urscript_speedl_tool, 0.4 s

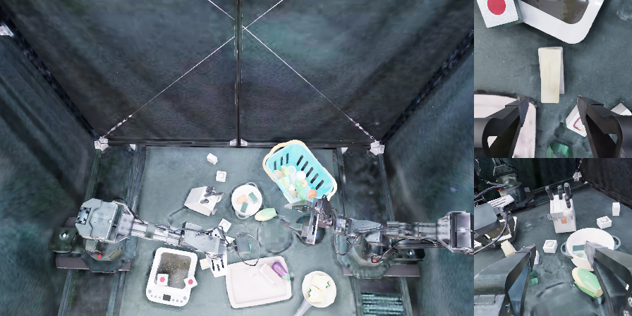R 160 1073 301, -96 15 25, 28 18 94, 52. L -82 1189 181, -3 100 0, -25 -1 97, 52. Camera 1269, 0 90 43, 100 0 0

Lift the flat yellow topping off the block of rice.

speedl(in_tool([-0.056, -0.124, 0.033, 0.40, 0.02, -0.22]), a=5) # right
rq_move(0) # right
speedl(in_tool([-0.001, -0.001, -0.001, 0.00, 0.00, 0.00]), a=5) # left
rq_move(0) # left
